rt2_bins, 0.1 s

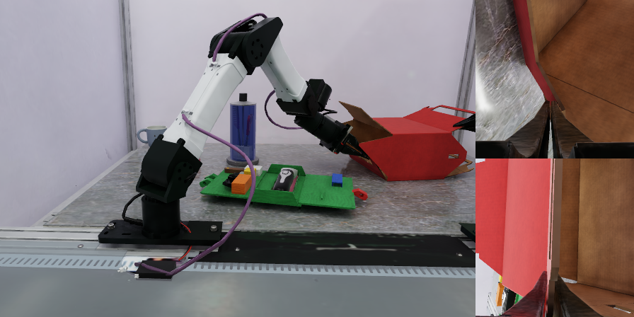R 388 -382 140, 70 68 -22, 8 -38 -92, 2. L 363 -136 62, 13 -84 -53, 4 -53 85, 0. Camera -551 157 300, 96 4 -26, 4 -100 0

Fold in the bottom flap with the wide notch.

0 128 128 128 128 128 128 255 129 123 129 128 128 128 255
